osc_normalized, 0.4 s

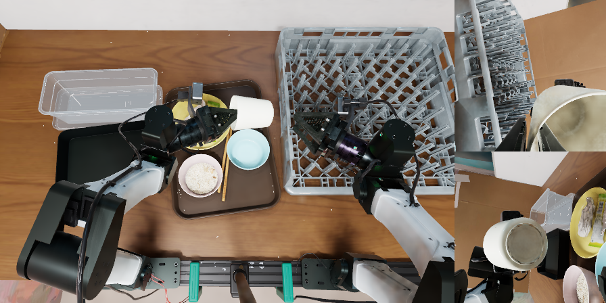R 322 -123 215, 52 85 -10, 13 -19 -97, 91. L 354 16 196, 43 -90 -8, -17 -17 97, 8. Camera 63 34 786, 32 0 -95, 1 -100 0

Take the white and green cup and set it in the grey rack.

[0.036, 0.047, 0.016, 0.143, 0.096, 0.060, -1.00, 0.068, 0.002, 0.028, -0.198, 0.028, 0.029, 1.00]
